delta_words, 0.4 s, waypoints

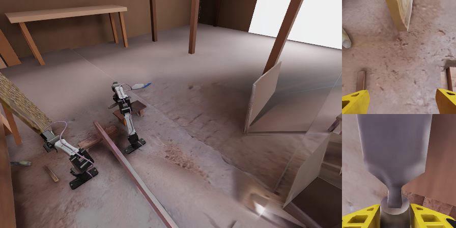R -532 937 1322, -29 92 27, 70 39 -60, 28. L -881 952 801, -58 65 49, 65 1 76, 67. Camera 1176, 0 63 78, 100 0 0

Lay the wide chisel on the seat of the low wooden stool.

R right 43 down 52 away 49 tipnear 10 cw 3 tipright 6 close 28 L left 128 down 70 near 8 tipaway 1 ccw 18 open 1
